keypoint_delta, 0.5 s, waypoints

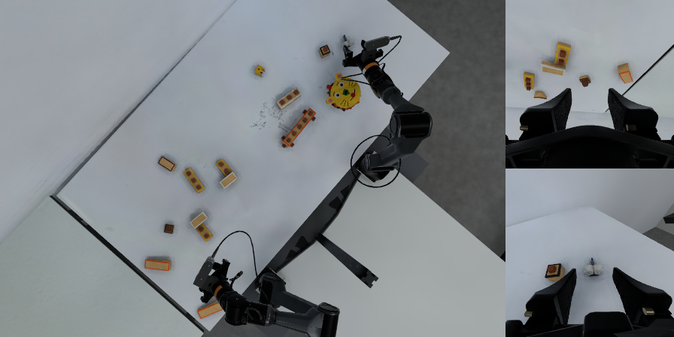R 368 1274 501, -26 54 80, 96 4 29, 63. L -156 1173 -285, -48 83 28, -50 0 -86, 50. Camera 1340, 0 100 4, 100 0 0

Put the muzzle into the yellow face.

R501512499488492497493488510 L500500500498500496502500504
